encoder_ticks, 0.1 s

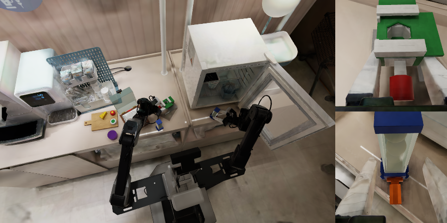R joints -34 125 -18 -56 57 -49, 335 -376 40, 72 51 -47, 57 -82 -1, 55. L joints -26 151 -97 -26 -39 21, 496 -37 64, 31 -85 -42, -94 -34 -1, 48. Camera -51 93 1136, 41 -12 -90, -28 -96 0
1665,3473,1840,1414,2693,1489,55,1748,3763,947,1754,1600,2291,48

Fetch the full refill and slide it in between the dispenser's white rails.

1700,3506,1845,1343,2674,1524,56,1750,3764,949,1762,1601,2294,30
